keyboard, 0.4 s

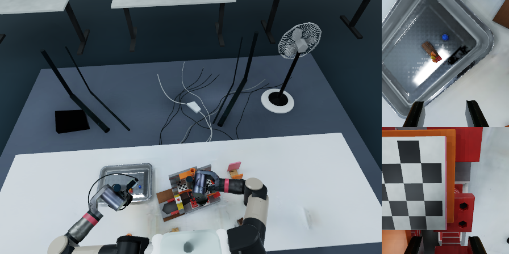R 31 1323 418, 2 100 1, 33 0 -94, 48. L -390 1257 413, -3 94 35, 76 25 -61, 45. Camera 1426, -1 82 57, 100 2 0

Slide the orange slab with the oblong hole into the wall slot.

R> a2 w6
